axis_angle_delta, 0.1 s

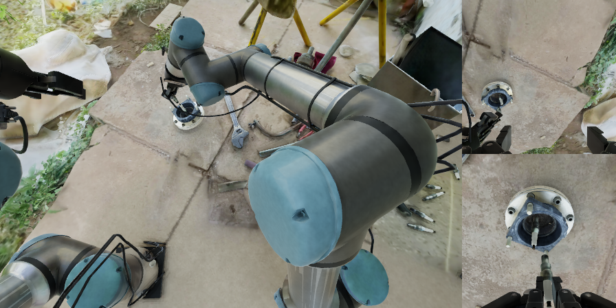R 579 204 167, 21 35 -92, -90 43 -4, 14. L 371 365 408, 44 0 -90, 1 100 0, 88. Camera 60 21 782, 41 -4 -91, -2 -100 3

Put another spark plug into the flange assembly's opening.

right position: 0.1 0.4 -0.6; rotation: 0.26 -0.02 0.96 1.5; gripper: 0.0
